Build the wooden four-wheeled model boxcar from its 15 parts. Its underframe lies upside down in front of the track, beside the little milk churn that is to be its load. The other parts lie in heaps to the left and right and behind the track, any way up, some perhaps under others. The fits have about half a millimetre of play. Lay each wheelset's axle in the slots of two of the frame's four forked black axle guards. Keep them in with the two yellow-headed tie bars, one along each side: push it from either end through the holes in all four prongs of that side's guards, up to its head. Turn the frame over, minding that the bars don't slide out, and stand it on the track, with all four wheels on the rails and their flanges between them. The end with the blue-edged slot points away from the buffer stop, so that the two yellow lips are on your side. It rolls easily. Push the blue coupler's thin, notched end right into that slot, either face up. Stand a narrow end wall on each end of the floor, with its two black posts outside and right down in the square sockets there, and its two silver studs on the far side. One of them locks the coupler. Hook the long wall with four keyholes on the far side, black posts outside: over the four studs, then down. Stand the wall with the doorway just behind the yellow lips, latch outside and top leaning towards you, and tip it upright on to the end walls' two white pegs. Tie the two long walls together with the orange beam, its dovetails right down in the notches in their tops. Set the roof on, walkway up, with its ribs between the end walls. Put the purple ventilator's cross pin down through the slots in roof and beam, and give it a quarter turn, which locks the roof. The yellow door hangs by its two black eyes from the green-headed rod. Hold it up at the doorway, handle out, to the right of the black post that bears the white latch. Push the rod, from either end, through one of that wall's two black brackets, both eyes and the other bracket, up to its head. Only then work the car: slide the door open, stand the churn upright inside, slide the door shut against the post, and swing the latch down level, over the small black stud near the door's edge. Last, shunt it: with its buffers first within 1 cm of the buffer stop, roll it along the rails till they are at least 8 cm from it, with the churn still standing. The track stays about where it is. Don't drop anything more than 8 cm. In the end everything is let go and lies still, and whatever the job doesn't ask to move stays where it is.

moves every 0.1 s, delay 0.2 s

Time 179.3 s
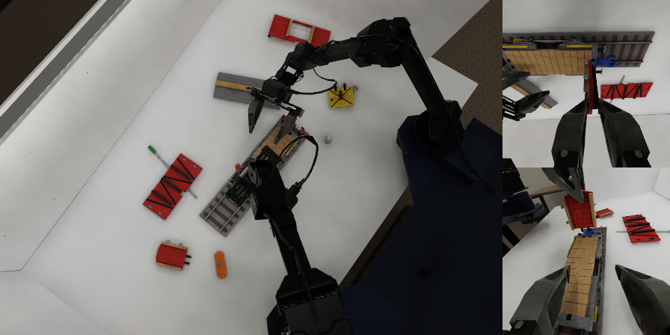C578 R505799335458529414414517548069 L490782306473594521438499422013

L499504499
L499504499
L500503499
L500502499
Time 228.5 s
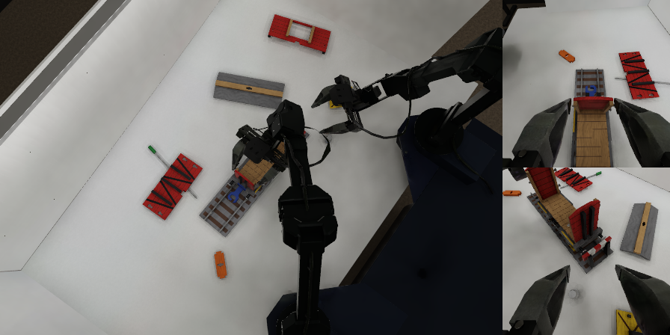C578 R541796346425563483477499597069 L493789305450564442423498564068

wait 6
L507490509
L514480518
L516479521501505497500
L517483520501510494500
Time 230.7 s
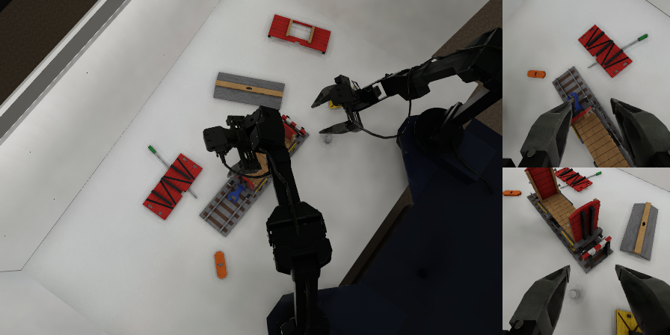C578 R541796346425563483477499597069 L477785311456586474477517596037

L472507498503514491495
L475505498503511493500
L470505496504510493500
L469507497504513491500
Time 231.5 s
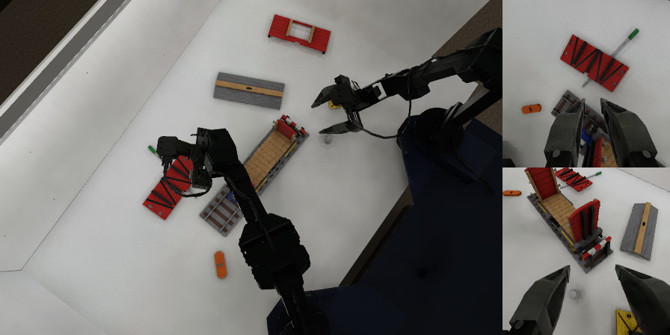C578 R541796346425563483477499597069 L459791307469594487508516598023

L474510499504509493500
L472513501504514491500
L472517501504517489500
L471516499504515489500
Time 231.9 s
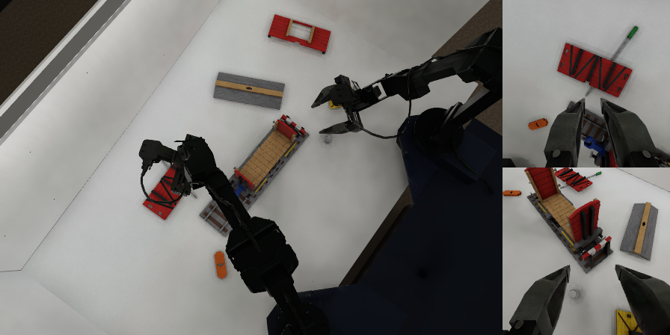C578 R541796346425563483477499597069 L452795305479597493527513595023

L480510501504509493500
L486510503503509493500
L489510505503512493500
L491509506503511493500
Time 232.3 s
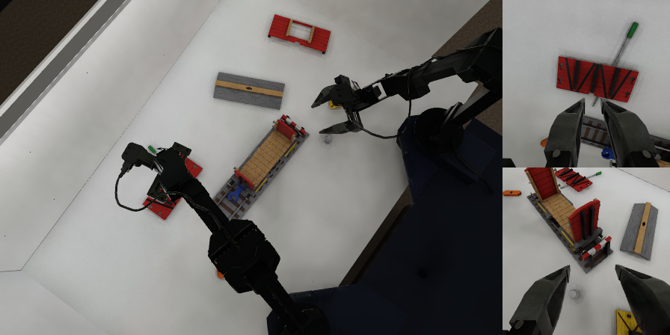C578 R541796346425563483477499597069 L444800303490599498543506590023

L492508504503506496500
L494508504503503498500
L496508506503503499500
L496507506503502499500
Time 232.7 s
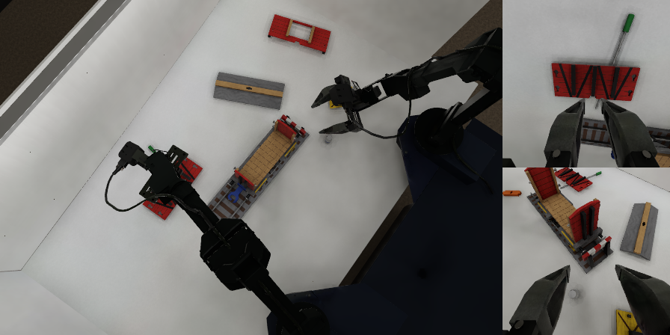C578 R541796346425563483477499597069 L443804303497600499552502585023

L495506505502502499500
L495507505502502499500
L495505505502502500500
L495501505
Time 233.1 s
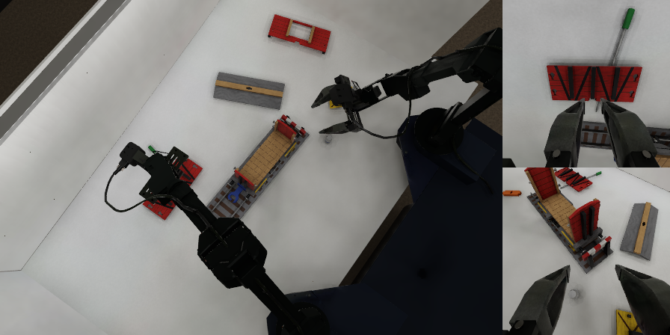C578 R541796346425563483477499597069 L443807303500600500555501584023

L495499505
L495498505
L495498505
L495498505
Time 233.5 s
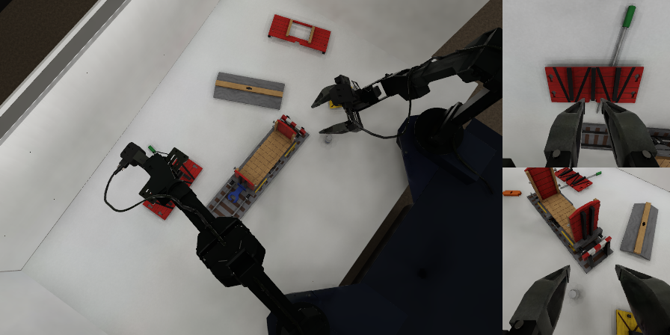C578 R541796346425563483477499597069 L443808303500600500556500583023

L497499504
L498499502
hold
hold
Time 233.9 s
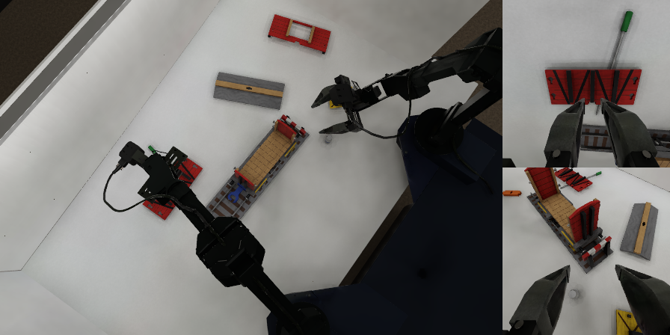C578 R541796346425563483477499597069 L442808304499600501556499583023

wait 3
L501509499
L501516499500500499500
L502518498
L502517497
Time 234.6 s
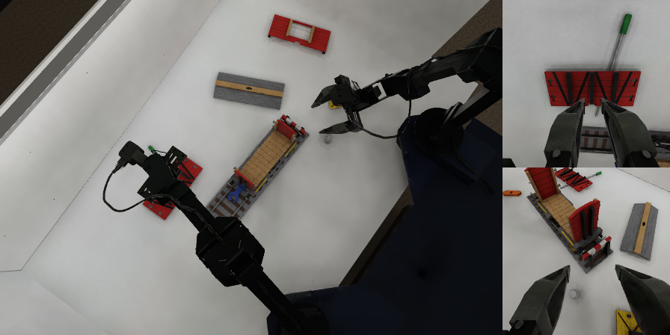C578 R541796346425563483477499597069 L442810304499600502556499583023

L502514498
L503511497
L503510497
L503510497
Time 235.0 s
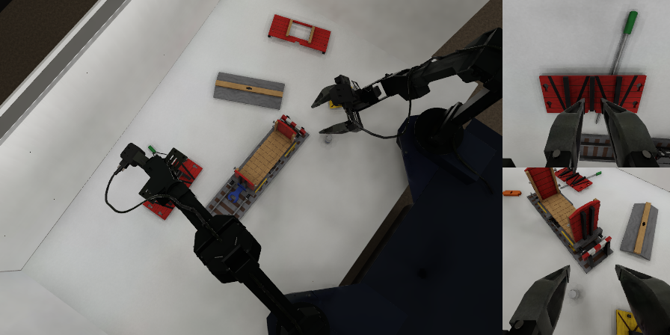C578 R541796346425563483477499597069 L442814305499600502556498583023

L503509497
L503510497
L503510497
L503509497
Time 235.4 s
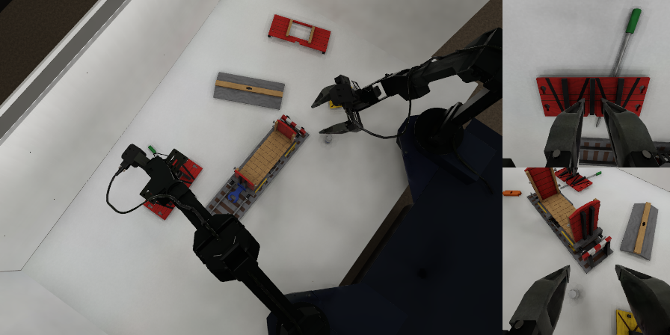C578 R541796346425563483477499597069 L442816305499600502556498583023

L503506497
L503505497
L503504497
L503503497
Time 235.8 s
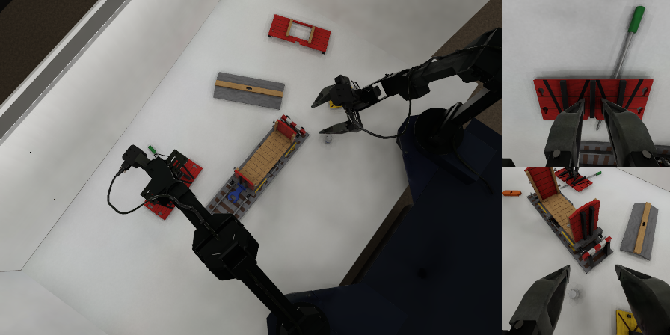C578 R541796346425563483477499597069 L442818305499600502556498583023

L503502497
L503502497
L502502497
L502501498
hold
